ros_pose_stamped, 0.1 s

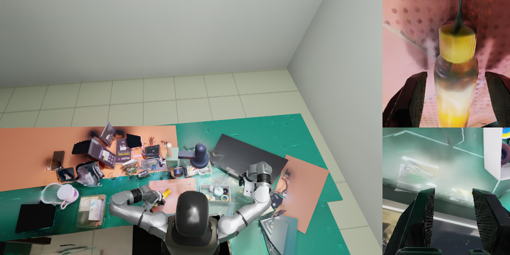R 245 -264 109, -11 9 -99, 14 99 8, 30. L 162 185 19, 14 -14 -98, 66 75 -1, 50. Camera -91 17 1199, 53 2 -85, 7 -100 2
right_pose: {position: {x: 0.2449, y: -0.2644, z: 0.1094}, orientation: {x: -0.066, y: -0.995, z: -0.042, w: 0.057}}
right_gripper: {position: 0.0304}
left_pose: {position: {x: 0.1615, y: 0.1854, z: 0.0188}, orientation: {x: 0.349, y: 0.932, z: -0.039, w: 0.090}}
left_gripper: {position: 0.0499}

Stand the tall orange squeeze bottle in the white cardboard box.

right_pose: {position: {x: 0.2447, y: -0.2644, z: 0.1092}, orientation: {x: -0.066, y: -0.995, z: -0.041, w: 0.057}}
right_gripper: {position: 0.0296}
left_pose: {position: {x: 0.1616, y: 0.1854, z: 0.0185}, orientation: {x: 0.349, y: 0.932, z: -0.039, w: 0.090}}
left_gripper: {position: 0.0254}
